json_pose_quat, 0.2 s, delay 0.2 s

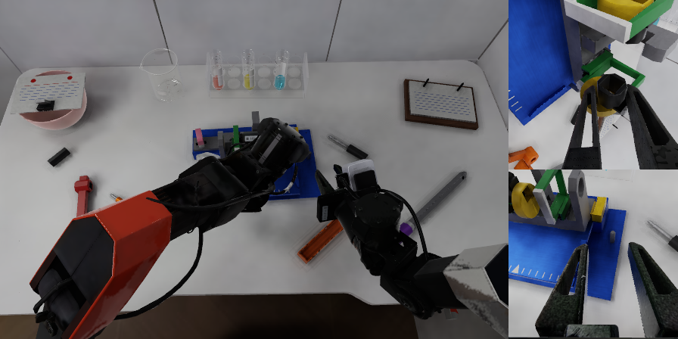R 358 -123 114, 90 27 -33, 28 -96 0, 30. L 404 -5 118, 73 -12 -67, 68 5 73, 21. Camera 68 17 696, 46 -1 -89, -1 -100 0
{"right": {"position": [0.358, -0.123, 0.114], "rotation": [0.083, -0.808, -0.116, -0.572], "gripper": 0.030}, "left": {"position": [0.404, -0.005, 0.118], "rotation": [0.328, 0.648, 0.645, 0.238], "gripper": 0.021}}

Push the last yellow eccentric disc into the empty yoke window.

{"left": {"position": [0.423, -0.004, 0.111], "rotation": [0.326, 0.648, 0.645, 0.241], "gripper": 0.010}}
